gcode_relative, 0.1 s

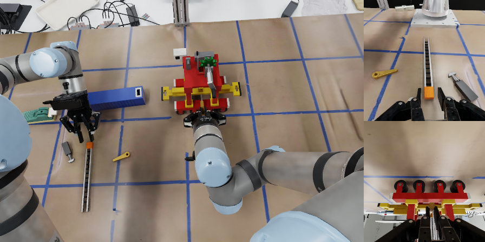R 529 -63 95, 78 1 -62, -2 100 -1, 12. L 466 349 40, -74 -6 -67, -8 100 0, 35. Camera 178 -25 797, 41 4 -91, -2 -100 -6

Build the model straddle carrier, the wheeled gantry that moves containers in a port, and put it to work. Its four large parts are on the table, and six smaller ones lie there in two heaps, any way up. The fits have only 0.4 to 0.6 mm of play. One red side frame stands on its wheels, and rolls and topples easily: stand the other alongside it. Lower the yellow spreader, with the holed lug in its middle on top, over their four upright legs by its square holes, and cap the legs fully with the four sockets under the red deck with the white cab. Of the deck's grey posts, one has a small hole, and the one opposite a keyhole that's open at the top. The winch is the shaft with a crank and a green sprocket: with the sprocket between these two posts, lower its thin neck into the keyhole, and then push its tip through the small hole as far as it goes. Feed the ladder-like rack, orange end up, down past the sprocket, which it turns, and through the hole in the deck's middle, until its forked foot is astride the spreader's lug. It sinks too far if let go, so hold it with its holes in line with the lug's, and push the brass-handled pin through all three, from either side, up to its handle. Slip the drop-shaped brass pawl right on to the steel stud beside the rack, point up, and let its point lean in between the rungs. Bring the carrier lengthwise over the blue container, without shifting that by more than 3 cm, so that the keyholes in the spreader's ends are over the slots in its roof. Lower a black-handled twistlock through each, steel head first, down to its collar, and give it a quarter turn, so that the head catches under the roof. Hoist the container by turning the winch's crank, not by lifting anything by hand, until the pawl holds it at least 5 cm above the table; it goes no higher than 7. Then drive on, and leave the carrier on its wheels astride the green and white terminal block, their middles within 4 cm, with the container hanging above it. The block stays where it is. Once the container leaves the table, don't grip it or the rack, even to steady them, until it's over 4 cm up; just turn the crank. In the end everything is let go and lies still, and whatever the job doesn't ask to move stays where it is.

T1 G91 G1 X0.0 Y0.0 Z0.0 A0.0 B0.0 C0.0 S0.0
T2 G91 G1 X-3.8 Y-0.2 Z-3.6 A0.0 B0.0 C0.0 S34.8
